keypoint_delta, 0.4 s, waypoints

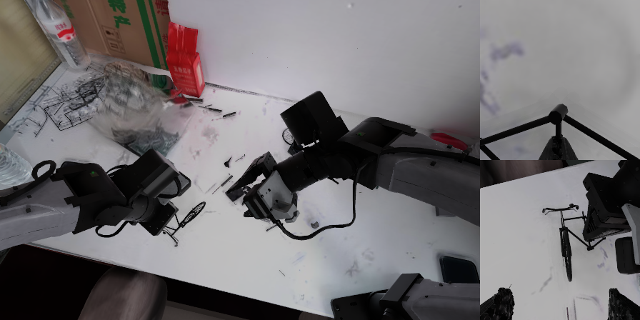R 34 426 153, -75 62 -22, -59 -48 65, 54. L -138 562 170, 16 96 21, 79 0 -61, 2. Camera 576, 6 87 49, 100 -7 0

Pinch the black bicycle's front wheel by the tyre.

R500500500497498503503502497 L510451491502499497512500495
